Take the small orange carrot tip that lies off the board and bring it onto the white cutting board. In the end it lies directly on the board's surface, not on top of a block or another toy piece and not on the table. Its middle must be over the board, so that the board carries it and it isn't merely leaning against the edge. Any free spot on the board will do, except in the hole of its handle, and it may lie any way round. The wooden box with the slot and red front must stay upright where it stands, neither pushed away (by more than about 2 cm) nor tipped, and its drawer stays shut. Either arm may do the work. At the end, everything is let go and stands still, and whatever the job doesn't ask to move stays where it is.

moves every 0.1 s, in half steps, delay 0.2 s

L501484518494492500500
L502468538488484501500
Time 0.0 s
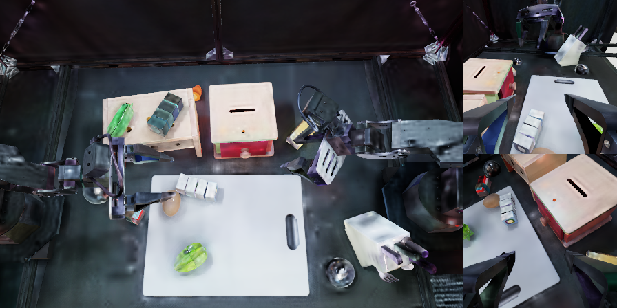C568 R528673319435573522454485412063 L469662303596527510489504599063

L505436574476472501500
L509412603470460501500
L507410622466454502500
L506414624462454506500
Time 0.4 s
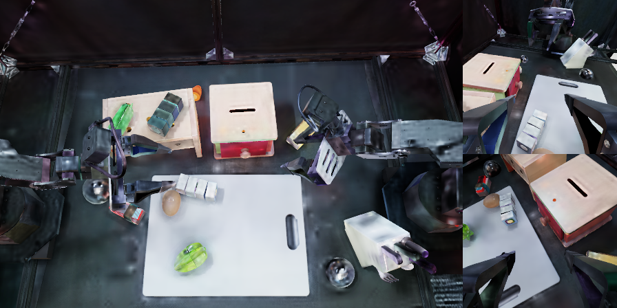C568 R528673319435573522454485412063 L469657310594531517478514597063

L504432630462452510500
L502450630461454514500
L502476624461456518500
L501498620461458522500
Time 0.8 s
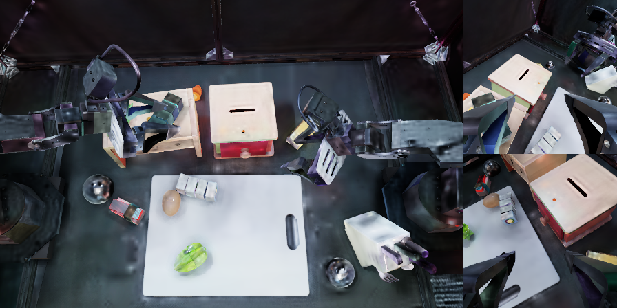C568 R528673319435573522454485412063 L469647328586541531455531584063

L501516608459462524500
L500528600459464524500
L500540592457464526500
L500550584457466526500
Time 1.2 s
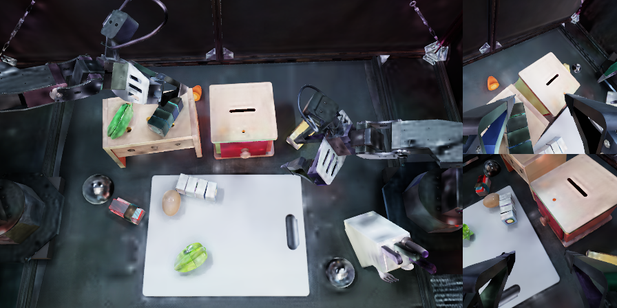C568 R528673319435573522454485412063 L470649350567565537429542556063

L501556576457468526500
L499560570457470528500
L499564564457470528500
L499568560457470528500
